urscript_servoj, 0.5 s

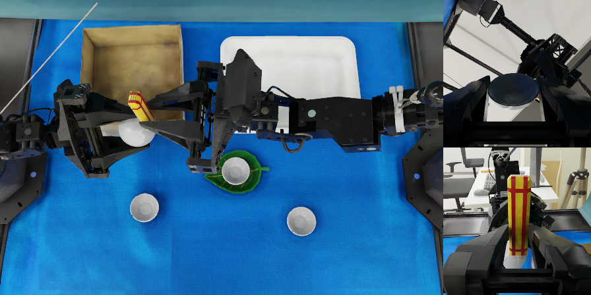R joints -3 8 20 -1 -24 2, 30 106 283, 6 100 -5, 100 -6 -1, 21. L joints 7 -25 75 1 -51 -127, 30 139 216, 11 -99 1, 59 7 80, 53. Camera -167 5 798, 28 0 -96, 2 -100 0
servoj([-0.0555, 0.1386, 0.3418, -0.0203, -0.4157, 0.0297]) # right
rq_move(180) # right
servoj([0.1145, -0.4386, 1.3089, 0.0177, -0.8873, -2.2249]) # left
rq_move(62) # left

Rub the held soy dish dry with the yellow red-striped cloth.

servoj([-0.0558, 0.2081, 0.2714, -0.0205, -0.4312, 0.0309]) # right
rq_move(255) # right
servoj([0.1154, -0.4186, 1.3116, 0.0118, -0.8914, -3.1342]) # left
rq_move(209) # left
